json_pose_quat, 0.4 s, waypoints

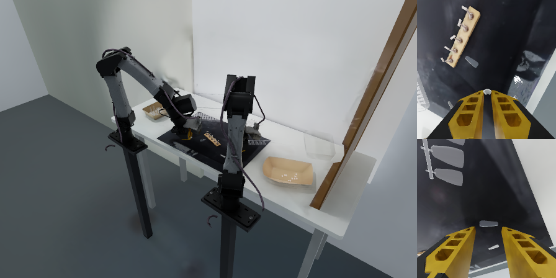R 284 -136 24, -3 -1 -100, -56 -83 2, 41. L 189 79 38, 33 -19 -93, -91 -32 -26, 10. Camera -539 -682 777, 61 54 -58, 66 -75 -1
{"right": {"position": [0.284, -0.136, 0.024], "rotation": [0.008, 0.956, -0.292, -0.011], "gripper": 0.041}, "left": {"position": [0.189, 0.079, 0.038], "rotation": [0.022, -0.789, 0.583, -0.192], "gripper": 0.010}}

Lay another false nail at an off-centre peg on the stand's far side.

{"right": {"position": [0.283, -0.136, 0.024], "rotation": [0.008, 0.956, -0.292, -0.012], "gripper": 0.042}, "left": {"position": [0.184, 0.051, 0.043], "rotation": [-0.065, -0.805, 0.501, -0.310], "gripper": 0.009}}
